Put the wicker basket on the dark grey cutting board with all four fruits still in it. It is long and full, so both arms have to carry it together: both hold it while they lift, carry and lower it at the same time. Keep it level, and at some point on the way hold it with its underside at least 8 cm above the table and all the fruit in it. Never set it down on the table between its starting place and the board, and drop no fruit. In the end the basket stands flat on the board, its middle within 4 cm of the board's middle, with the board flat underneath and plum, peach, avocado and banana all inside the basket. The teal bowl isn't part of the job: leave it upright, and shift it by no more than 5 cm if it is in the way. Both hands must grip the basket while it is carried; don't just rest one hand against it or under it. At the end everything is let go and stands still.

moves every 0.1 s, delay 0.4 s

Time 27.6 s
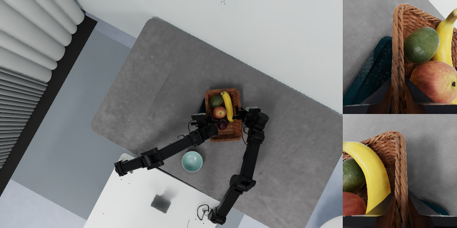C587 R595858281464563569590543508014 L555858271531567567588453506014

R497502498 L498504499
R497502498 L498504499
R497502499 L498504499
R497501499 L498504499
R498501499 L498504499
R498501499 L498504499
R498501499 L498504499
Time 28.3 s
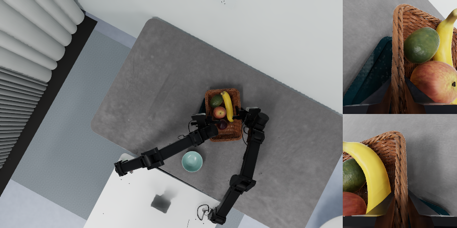C587 R595858281464562569590544508014 L555858272531567568588453506014

R498501499 L498504499
R498501499 L498504499
R498501499 L498504499
R498501499 L498504499
R504498501501501498490 L502496499500500499490
R510494504503502497490 L505488499500500496490
R510494503503502497521 L505489499500500496521
R509495503502502497521 L504491500500500496521
R511495504502503496517 L505490500500500496517
R516493508504505493500 L509488499500501494500
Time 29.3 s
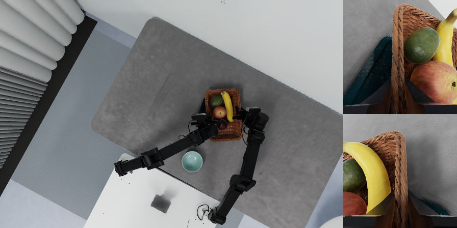C587 R595858281463562569590544508014 L555858272531567568588453506014

R518493508505505493500 L510487499500501494500
R518493508505505493500 L510487499500501493500
R514492506504504494500 L509488499500501494500
R509493502502502497500 L506492497500501496500
R505495499 L502496496
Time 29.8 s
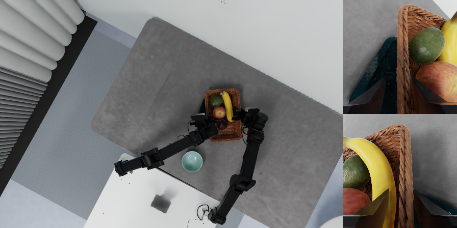C587 R593859280460563567588547509033 L553859272528568568589456507034

R504493491499500500500 L497493490500501500500
R505489485 L493489486499500501500
R512477475500499501505 L489477476
R518470468501499500505 L484469468
R521462463501499500507 L482460465501499501508
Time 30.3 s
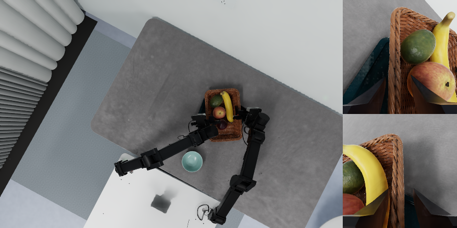C587 R596858281465562570590543507033 L555857271532566568588452506034

R519458463500499500505 L481457465501499501508
R509474477 L486474479500499501505
R501491490 L492492493
R496503498 L495504501
R496504499 L496504501
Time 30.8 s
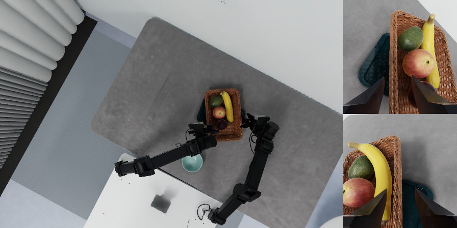C587 R603847270465562570590543506039 L551845260533567567587452505037

R498503499 L498503501
R499502499 L498502501
L498501501
hold
hold
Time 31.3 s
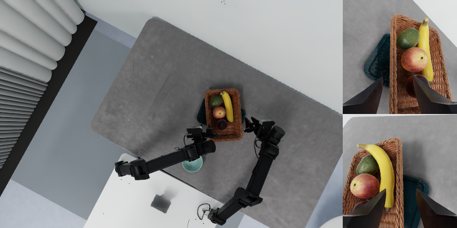C587 R606840264465563570590543507042 L548838254532567567587452506041

hold
hold
hold
hold
hold
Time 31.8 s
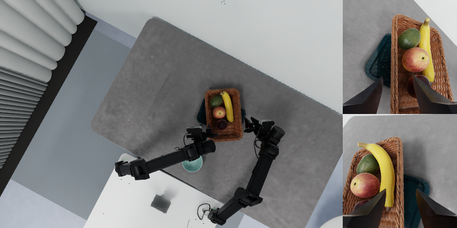C587 R605840264464562569590544507042 L547838254532567567588452506041

hold
hold
hold
hold
hold
